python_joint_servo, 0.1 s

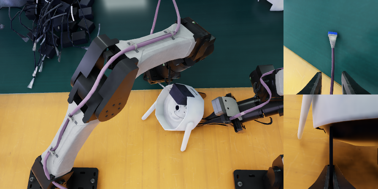R joints 2 103 30 -33 -63 -108, 164 -125 40, -15 89 -44, 99 17 1, 3. L joints -49 140 112 -83 -27 -71, 312 41 39, 12 55 -83, 33 -81 -49, 24. Camera -12 -15 690, 37 11 -92, 2 -99 -11
right.servo_j([0.033, 1.794, 0.528, -0.577, -1.099, -1.880])
right.gripper.move(0.003)
left.servo_j([-0.848, 2.451, 1.952, -1.449, -0.470, -1.244])
left.gripper.move(0.024)

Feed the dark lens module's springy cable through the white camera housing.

right.gripper.move(0.000)
left.servo_j([-0.843, 2.406, 1.896, -1.369, -0.446, -1.260])
left.gripper.move(0.022)
